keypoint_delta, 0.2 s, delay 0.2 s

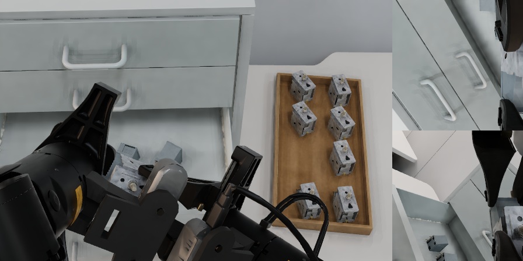R -40 479 290, -79 5 61, 43 -68 60, 25. L -95 464 314, 7 70 71, -46 65 -61, 19. Camera 765, 1 80 60, 100 -1 0

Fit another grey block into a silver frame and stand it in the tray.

R500500500511483516490517485 L498495498511486513493510490
